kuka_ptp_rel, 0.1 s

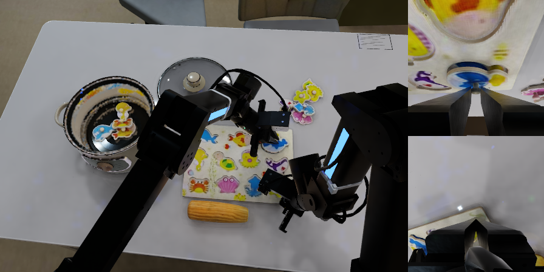R joints 16 121 22 30 2 -45, 239 -175 23, 29 10 -95, -81 55 -19, 0. L joints -34 165 124 -27 41 64, 403 -153 28, -16 -67 -73, 97 -24 0, 11. Camera -1 0 850, 46 5 -89, -1 -100 -6

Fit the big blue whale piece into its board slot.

R: PTP_REL {A1 -0.20, A2 0.21, A3 -0.16, A4 0.57, A5 -0.26, A6 -0.14}
L: PTP_REL {A1 0.06, A2 0.08, A3 -0.19, A4 0.26, A5 -0.01, A6 0.08}
L: GRIP(0.0)
